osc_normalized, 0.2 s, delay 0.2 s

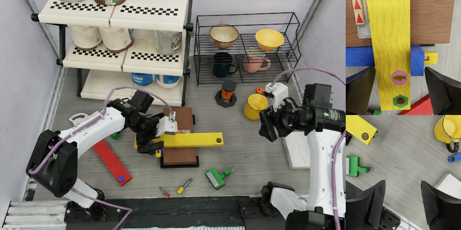R 211 -289 223, 54 38 -75, 57 -82 0, 56. L 228 95 92, -2 -53 -85, -100 2 1, 78. Camera -193 21 953, 53 0 -85, -2 -100 -1

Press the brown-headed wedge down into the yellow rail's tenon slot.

[0.000, 0.000, 0.000, 0.000, 0.000, 0.000, -0.09, 0.006, -0.007, 0.006, -0.012, -0.012, -0.003, -0.53]
